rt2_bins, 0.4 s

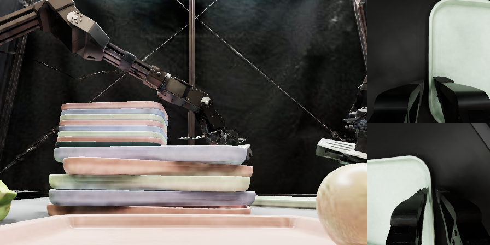R 192 -311 12, 54 1 -84, -52 -78 -35, 11. L 269 -82 14, 24 -28 -93, -53 -84 12, 12. Camera -310 15 36, 97 1 26, 0 -100 1

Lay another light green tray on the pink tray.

0 128 129 129 130 128 128 255 128 128 128 127 128 128 255
